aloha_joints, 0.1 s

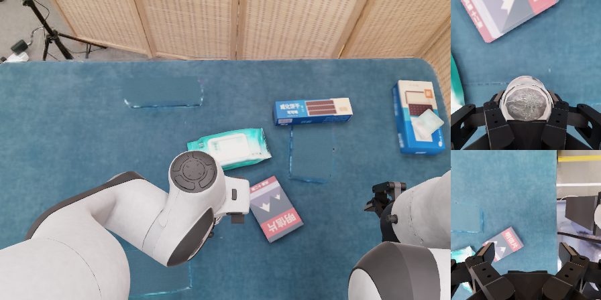R joints 0 -42 0 -154 0 113 45, 331 -251 316, 2 0 -100, -100 1 -2, 85. L joints -16 7 -12 -147 0 156 15, 400 32 86, 1 -3 -100, -100 -3 -1, 53. Camera 248 -10 880, 37 2 -93, 5 -100 0
[-0.287, 0.128, -0.202, -2.568, 0.006, 2.716, 0.268, 0.63, -0.002, -0.725, 0.002, -2.681, 0.001, 1.973, 0.791, 1.00]

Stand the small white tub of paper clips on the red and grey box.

[-0.406, 0.293, -0.203, -2.329, 0.117, 2.611, 0.057, 0.16, -0.002, -0.725, 0.002, -2.681, 0.001, 1.973, 0.791, 1.00]
